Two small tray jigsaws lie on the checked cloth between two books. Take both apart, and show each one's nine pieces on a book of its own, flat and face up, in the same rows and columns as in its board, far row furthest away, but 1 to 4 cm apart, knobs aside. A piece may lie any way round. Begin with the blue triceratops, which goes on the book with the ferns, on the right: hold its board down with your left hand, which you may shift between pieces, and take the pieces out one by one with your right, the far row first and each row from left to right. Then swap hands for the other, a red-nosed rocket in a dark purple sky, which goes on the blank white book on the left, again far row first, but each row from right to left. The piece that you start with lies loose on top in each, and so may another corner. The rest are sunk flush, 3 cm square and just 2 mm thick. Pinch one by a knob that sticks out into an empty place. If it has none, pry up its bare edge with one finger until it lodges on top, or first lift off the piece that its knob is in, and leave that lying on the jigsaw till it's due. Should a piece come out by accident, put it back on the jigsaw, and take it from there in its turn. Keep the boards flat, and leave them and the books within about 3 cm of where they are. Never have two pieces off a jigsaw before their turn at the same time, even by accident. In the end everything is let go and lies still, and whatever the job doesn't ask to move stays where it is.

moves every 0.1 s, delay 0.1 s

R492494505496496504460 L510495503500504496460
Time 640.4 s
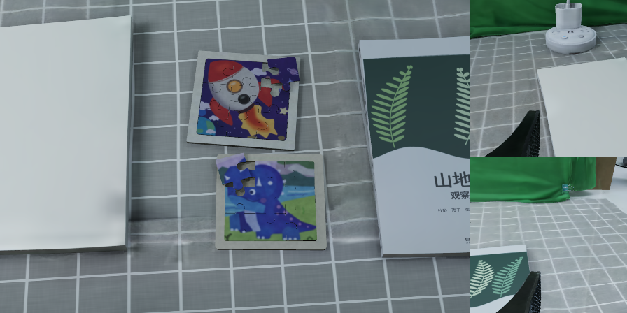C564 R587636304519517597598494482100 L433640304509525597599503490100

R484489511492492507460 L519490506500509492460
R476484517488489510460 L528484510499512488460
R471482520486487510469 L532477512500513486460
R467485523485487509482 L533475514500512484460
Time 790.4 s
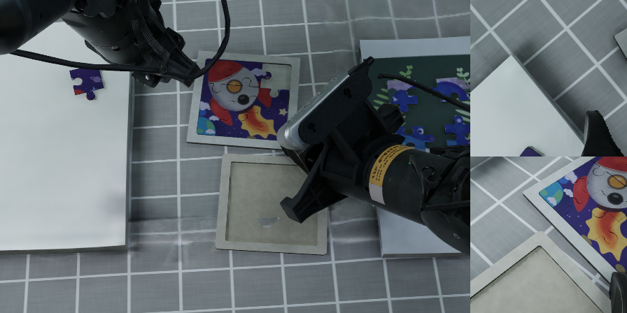C564 R509675339445563555571500571000 L479665357519595524576501435033

L533498503500525501500
L533498503500525501500
L532499503500525501500
L532499502500525501500
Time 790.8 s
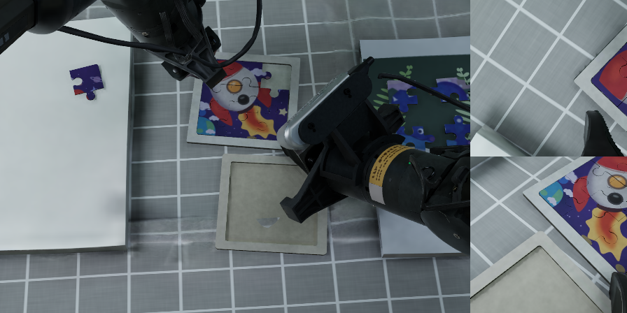C564 R509675339445563555571500571000 L489666359524595518556502417033

L530499501500525501500
L528500500500524501500
L526501499500524500500
L523501499500523500500
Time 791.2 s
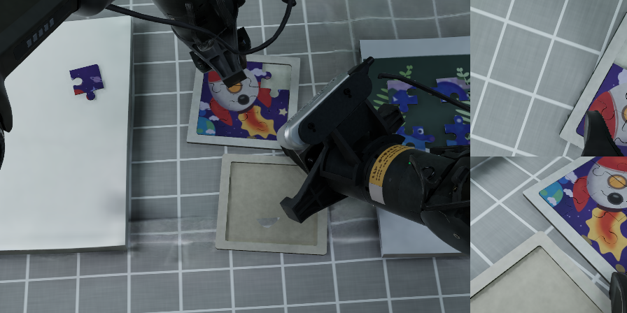C564 R509675339445563555571500571000 L497668360527596512532502405033

L517499498500517500500
L514499497500516501500
L513499497500515501500
L513500497500516500500
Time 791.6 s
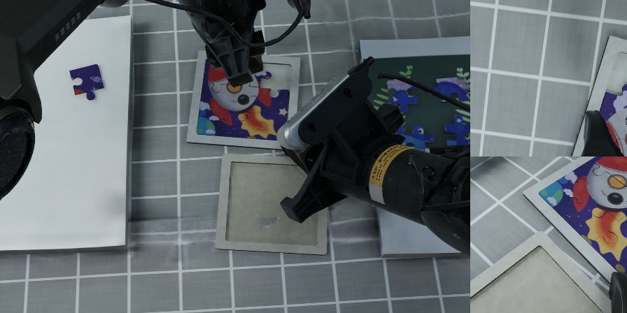C564 R509675339445563555571500571000 L501669361528596507515503401033

L510499496500512500500
L508500496499512500500
L508501496500512500500
L508502496500514500500
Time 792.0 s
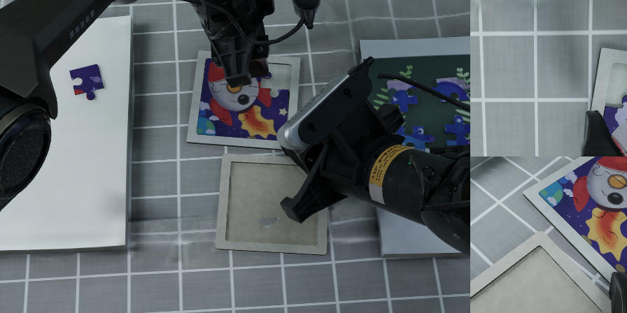C564 R509675339445563555571500571000 L502671361529596504502503400033

L507500496500511500500
L506497496499507500500
L505495496499503500500
L505495496
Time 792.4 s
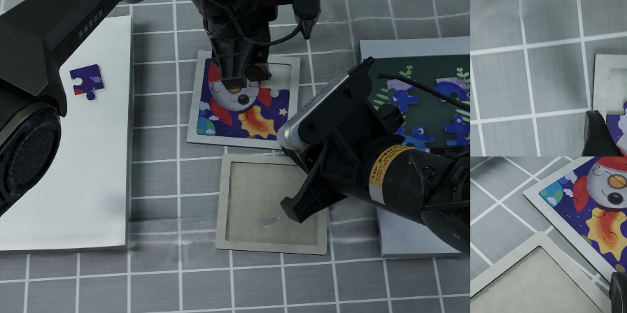C564 R509675339445563555571500571000 L503672361528596501494503400033

L505495497
L505495497
L504496497
L502498498
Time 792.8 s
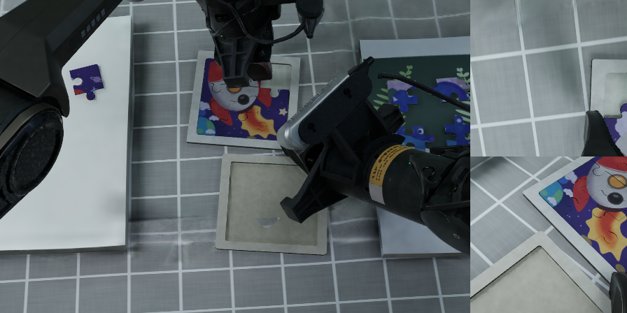C564 R509675339445563555571500571000 L504671360528596501492503400033

hold
hold
hold
hold
L501504499499499500481
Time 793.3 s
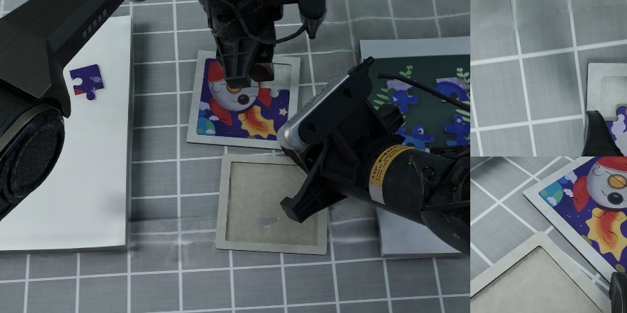C564 R509675339445563555571500571000 L504671360529596500492503400033

L503507498499498500481
L503509497499498501489
L503509498
L501511498498498501500
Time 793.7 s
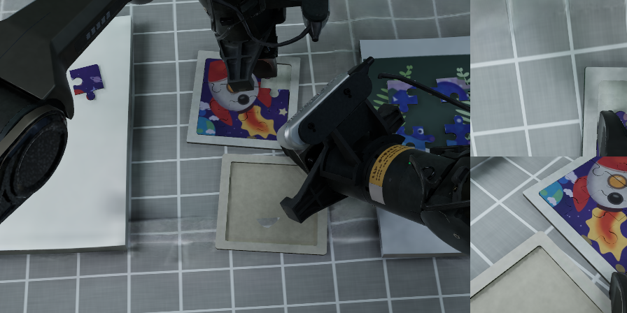C564 R509675339445563555571500571000 L505672359528596499493501400016

L499512499
L498513499498498501500
L498511499
L498509500
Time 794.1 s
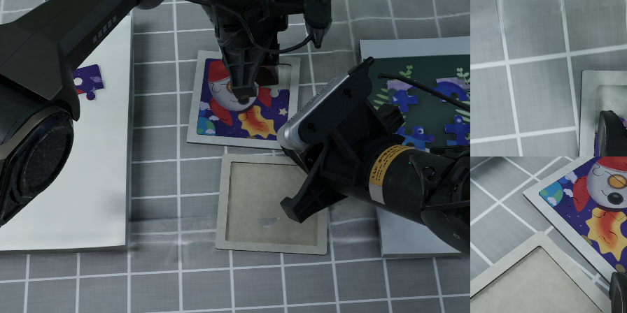C564 R509675339445563555571500571000 L505675358527596497493499400016

L498507500
L498505501
L498505501
L499505501
L498505501
L498504501
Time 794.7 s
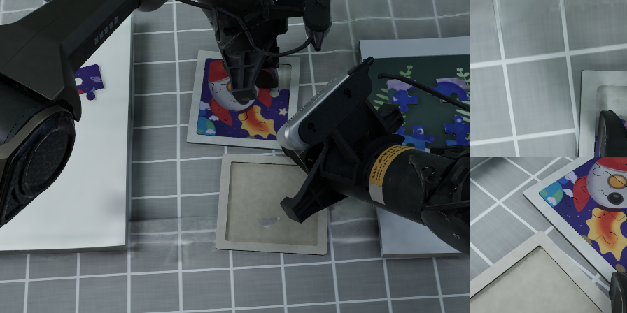C564 R509675339445563555571500571000 L505676358527596497493499400016

L499503501
L499502501
L499502500
L499502500
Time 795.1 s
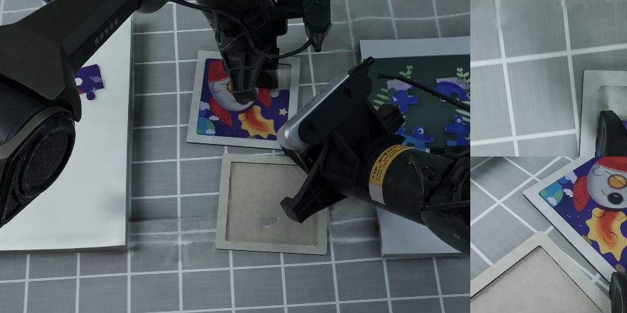C564 R509675339445563555571500571000 L505676358528596498494499400016

L499502500
hold
hold
L499501500500500501490
L499501500500500501490
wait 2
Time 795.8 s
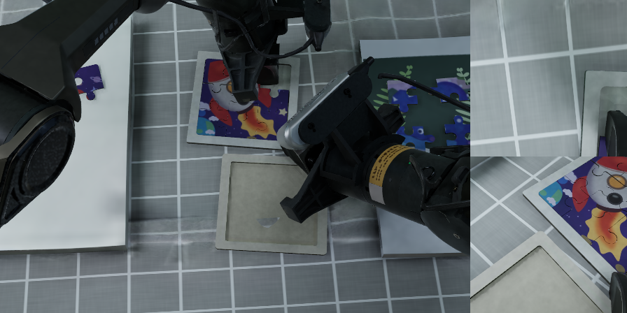C564 R509676339445563555571500571000 L505676358528596498495499400008

L499496500500501500500
L500492501501501500500
L501484502503501499500
L502477503505501498500
L502478504504501498500
L501480503504501498500
L501484503503501499500
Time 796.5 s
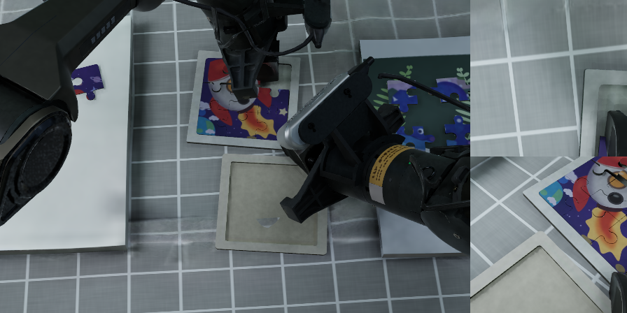C564 R509675339445563555571500571000 L505674359528596499495501400008

L501485503503501499500
L501486502
L502486502503501498500
L502487502
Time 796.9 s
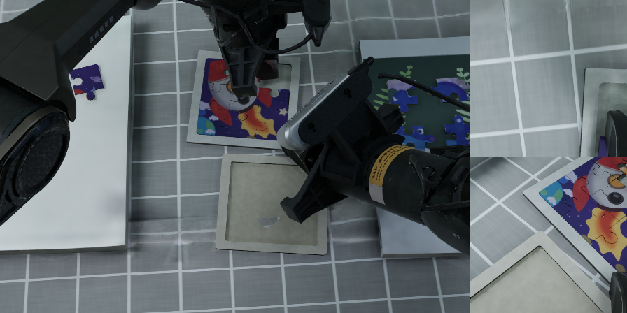C564 R509675339445563555571500571000 L505673359528596500495502400008

L502492502
L501497500
hold
hold
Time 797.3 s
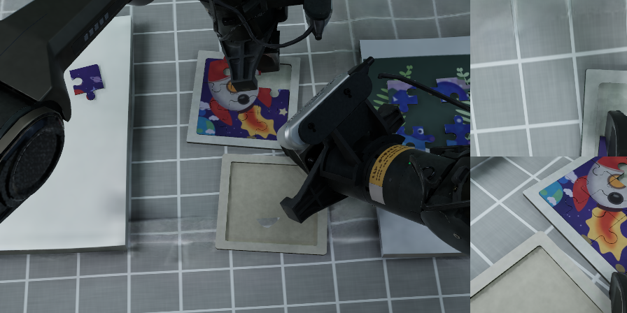C564 R509675339445563555571500571000 L505671359529596501495503400008

L488492500500498500500
L475486500499497500500
L464487499499496500500
L457493498499496501500
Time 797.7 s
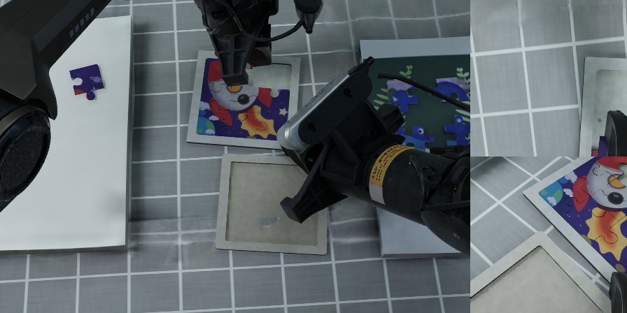C564 R509675339445563555571500571000 L500666360530595503497505400008

L459498495498497501500
L460500495
L460500497500498499500
L463501497500498499500
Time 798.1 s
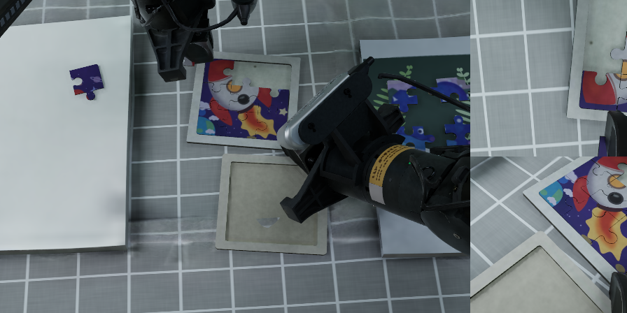C564 R509675339445563555571500571000 L485665358528596502499502400008

L461502498500497499500
L460503497
L462504496500498500500
L461505496500497500500
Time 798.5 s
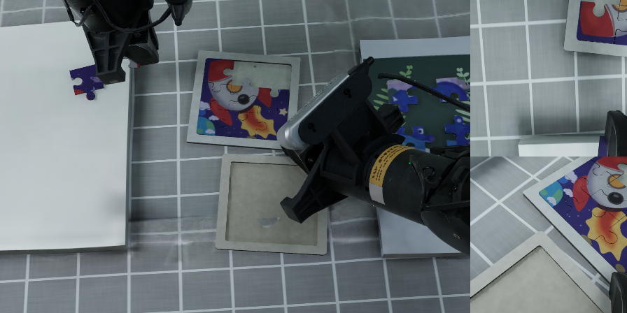C564 R509675339445563555571500571000 L471664358528596503502502400008

L461506496500497500500
L463506496
L476505498
L481507497499498499500
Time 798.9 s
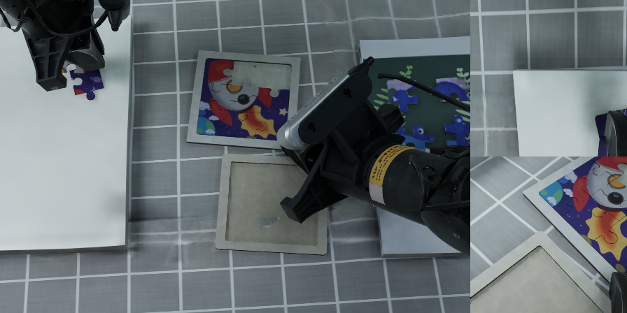C564 R509675339445563555571500571000 L460665357528596503504502400008

L484509497
L485510496499497499500
L485510497
L488508497
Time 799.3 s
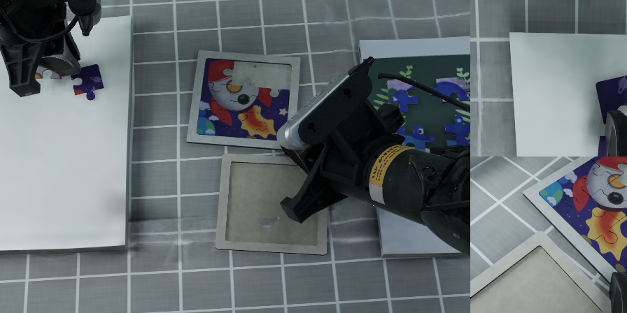C564 R509675339445563555571500571000 L454667356528596503506502400008

L491507498
L496508497499499500500
L498510497
L500512496497499500500
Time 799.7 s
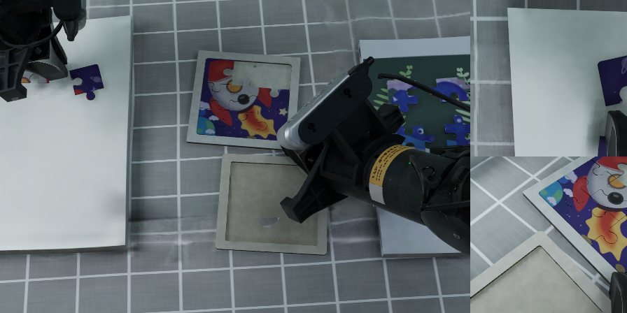C564 R509675339445563555571500571000 L451668356528596504507502400008

L500513496497499500500
L500512496497499500500
L500512497497499500500
L500511497497499500500
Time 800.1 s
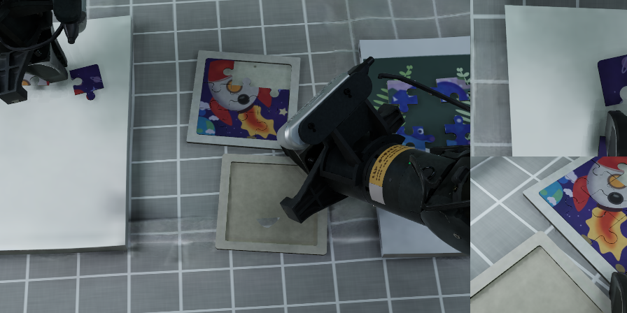C564 R509675339445563555571500571000 L451669356528596503507502400008

L500510497497499500500
L501509497
L500509497
L500508498
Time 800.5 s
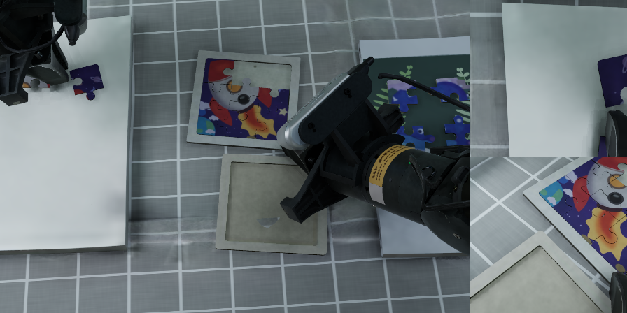C564 R509675339445563555571500571000 L451670356528596502507500400008

L500505498
L501503499
hold
hold
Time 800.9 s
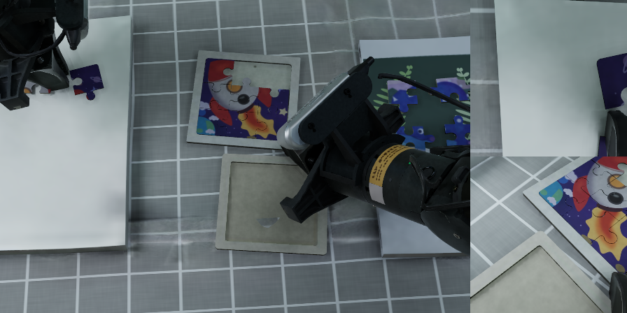C564 R509675339445563555571500571000 L451671355528596501507499400008

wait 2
L500491502503499500528
L501482503505500499528
L505480504505492499517
L509480505503485499500
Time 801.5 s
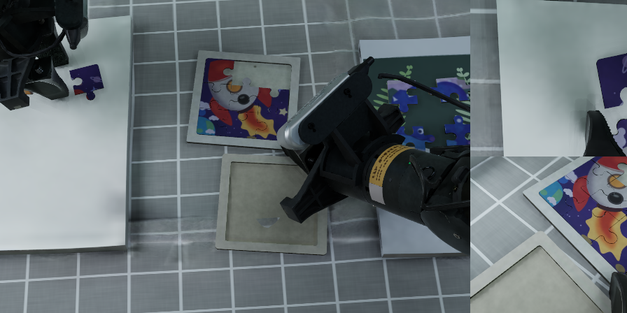C564 R509675339445563555571500571000 L452669356528596504509501400033

L515484504501478499500
L521487503501476499500
L527490503501476499500
L529491504501476499500
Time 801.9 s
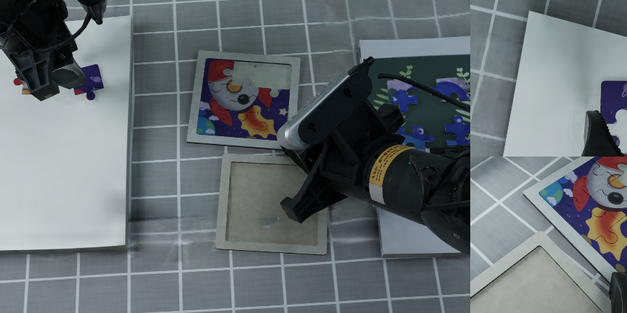C564 R509675339445563555571500571000 L458666356528596511535500406033

L533491504501476499500
L535491504501476499500
L538492504502476499500
L539492505502475499500
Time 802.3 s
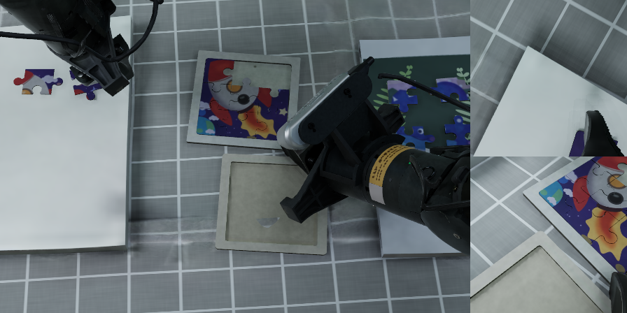C564 R509675339445563555571500571000 L469666356524596516559498420033

L541492507503475499500
L541493509503475499500
L540497509502475499500
L539498508502475499500
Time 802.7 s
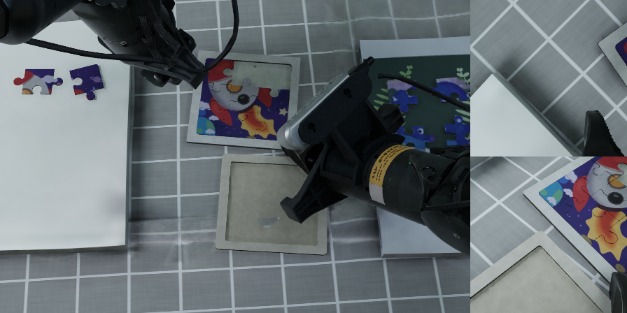C564 R509675339445563555571500571000 L483666356519596522580498440033

L526497507502483500500
L523497507502484500500
L521497506502485500500
L519498504502486500500
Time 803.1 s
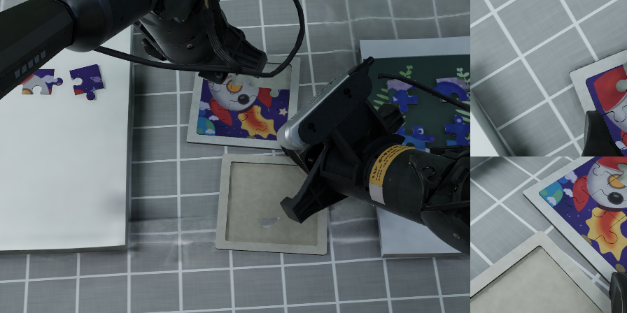C564 R509675339445563555571500571000 L491667357515596525590498456033

L516499503502486500500
L514499503501487500500
L512498503501487500500
L510497503501489500500
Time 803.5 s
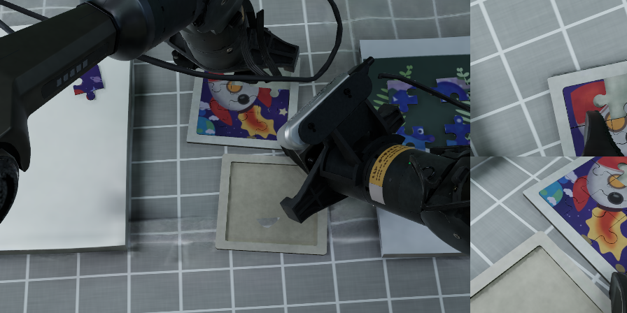C564 R509675339445563555571500571000 L497669357510596527596497474033

L508498503502490500500
L506500503502490500500
L506501503502490500500
L506501503502490500500
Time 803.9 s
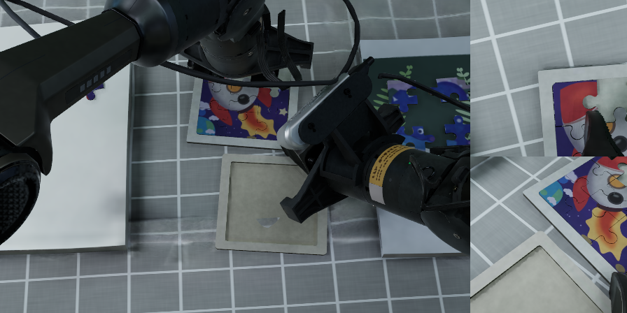C564 R509675339445563555571500571000 L498671357507596528599497486033

L505498504502494500500
L504495504502497501500
L502493504
L502493503
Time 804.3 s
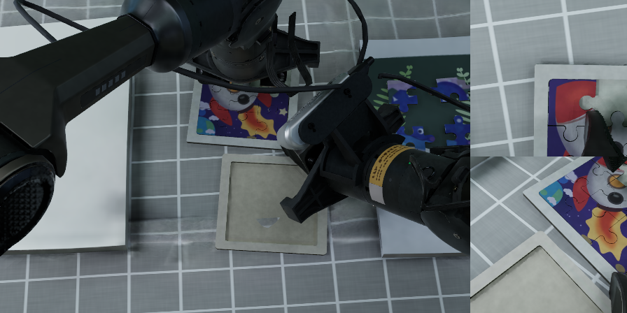C564 R509675339445563555571500571000 L499673357505596528600497493033

L501493503
L502493503
L501495502
L501496502
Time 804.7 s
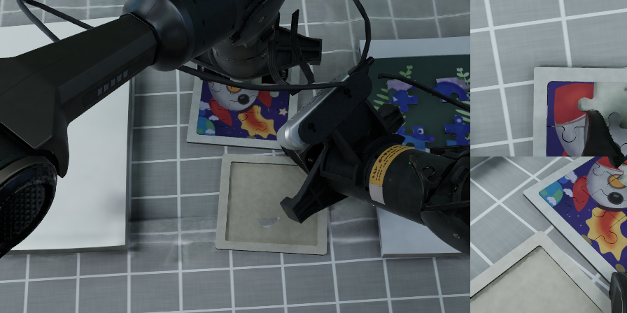C564 R509675339445563555571500571000 L500672358505596529600498492033

L500498501
hold
hold
hold
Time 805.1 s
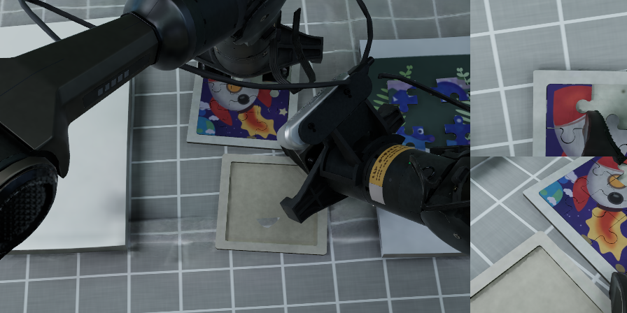C564 R509675339445563555571500571000 L500671358504595530600498492033

L500504499499500500481
L499508499499500501481
L499510499498500501489
L499512499
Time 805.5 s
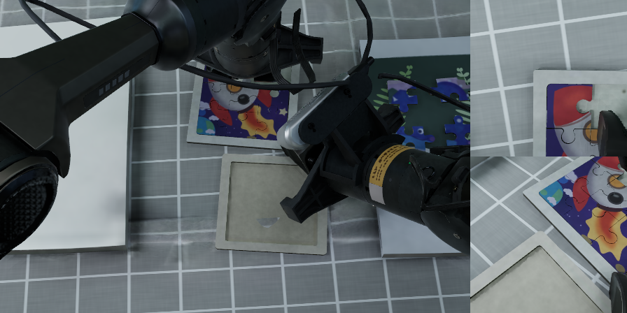C564 R509675339445563555571500571000 L500672358504596529600498492016

L499512498498500502500
L499512499
L499511499498500502500
L500508499
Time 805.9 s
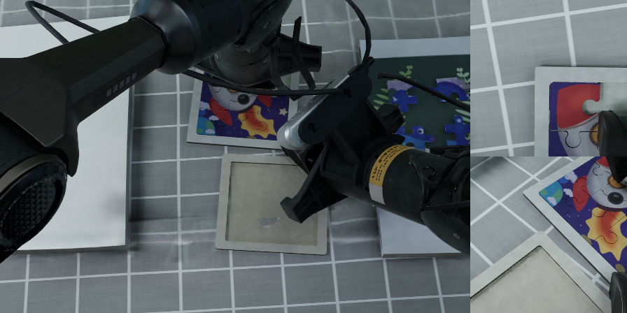C564 R509675339445563555571500571000 L499675357502596527600500492016

L500505500
L500502500
L500502500
L500503499
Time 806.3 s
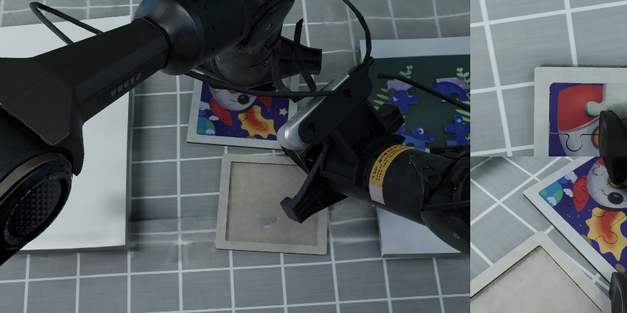C564 R509675339445563555571500571000 L499676357502596527600501492016

L500503499
L500502499
L500502500
L500502499
L500502499
L500502499
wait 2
L500501499500500500490
L500501499500500500490
L499501500
hold
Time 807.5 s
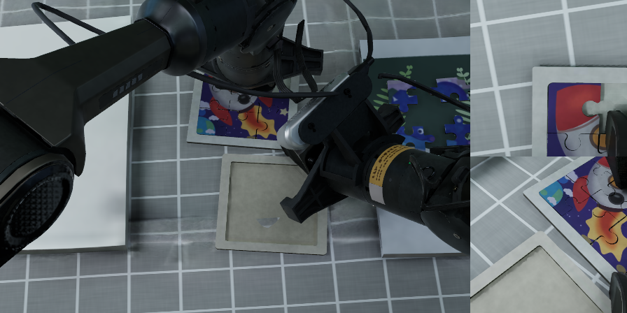C564 R509675339445563555571500571000 L500676357502596527600501492008

L499497501500500499500
L500493502501500498500
L501485503502500497500
L501477504504500496500
L501478504504500496500
L501482504503500497500
L501487503502500498500
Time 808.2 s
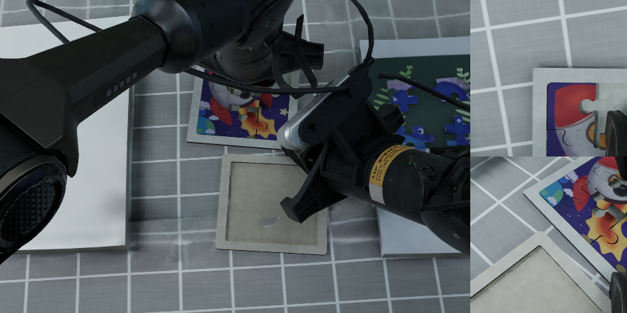C564 R509675339445563555571500571000 L500673358503596529600499492008

L500489503
L500490503
L501490503
L500491502
L500493502
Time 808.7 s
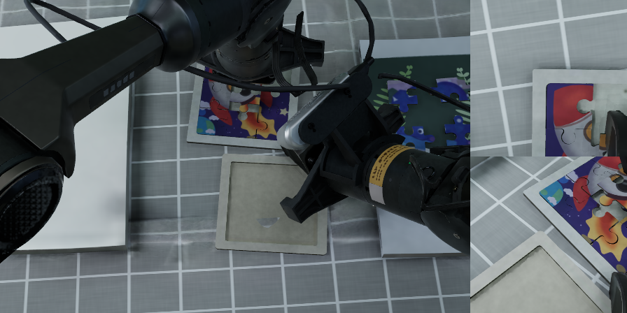C564 R509675339445563555571500571000 L500672358503596529600499492008

L500495501
hold
hold
hold
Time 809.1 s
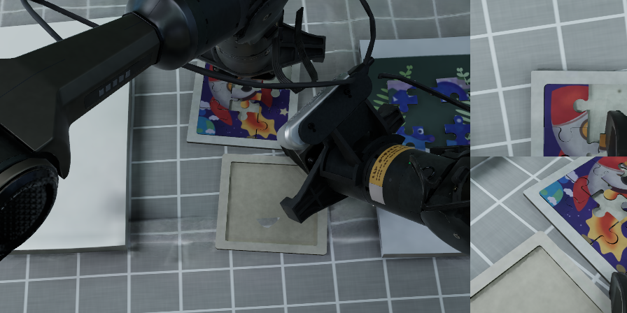C564 R509675339445563555571500571000 L500670358504595530600498491008

hold
L499500490
L499499481
L498500482
L501504483500500500500
L501507484
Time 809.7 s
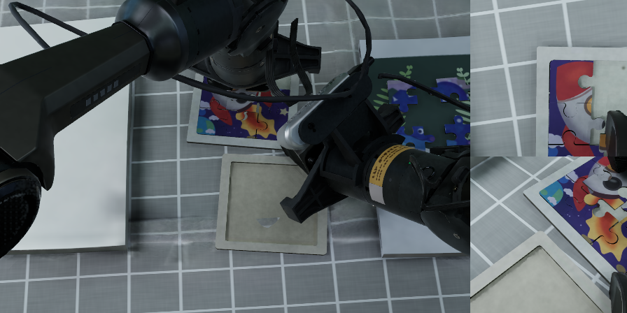C564 R509675339445563555571500571000 L499670353504596529600498492008

L500509485
L500508487500500501500
L501506490
L501507493
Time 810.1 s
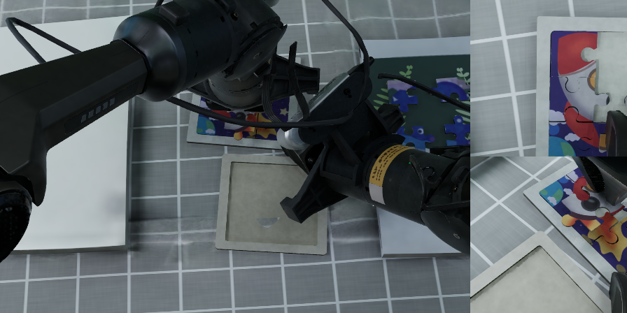C564 R509675339445563555571500571000 L498672349503596528600499492008

L501509496500500501500
L501510497
L500512497499500502500
L500512497
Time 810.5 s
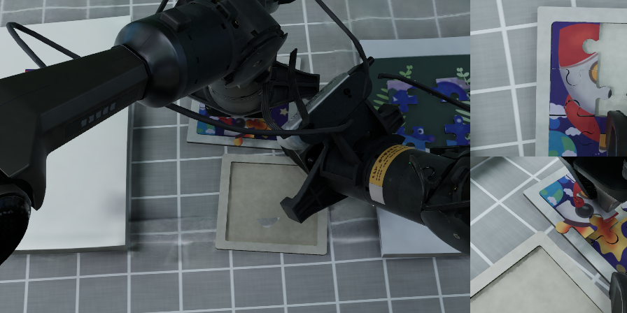C564 R509675339445563555571500571000 L498672348503596528600499493008

L500511497
L501510497
L501509497
L500507498
